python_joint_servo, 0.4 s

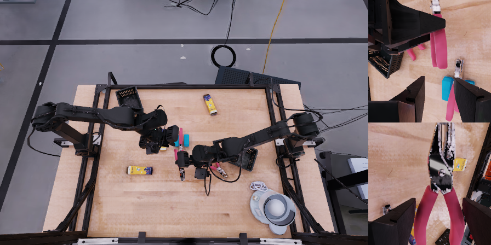R joints 11 107 68 -4 7 -92, -74 32 110, -1 74 -67, -17 66 73, 44. L joints 3 86 66 -36 11 92, -15 79 171, -16 -56 -82, 1 83 -57, 27. Camera -303 11 1034, 41 1 -91, 1 -100 -1
right.servo_j([0.198, 1.869, 1.187, -0.066, 0.130, -1.602])
right.gripper.move(0.044)
left.servo_j([0.048, 1.493, 1.145, -0.627, 0.188, 1.608])
left.gripper.move(0.027)

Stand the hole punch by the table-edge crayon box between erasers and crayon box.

right.servo_j([0.183, 1.846, 1.137, 0.017, 0.138, -1.733])
right.gripper.move(0.000)
left.servo_j([0.027, 1.446, 1.081, -0.553, 0.191, 1.579])
left.gripper.move(0.028)
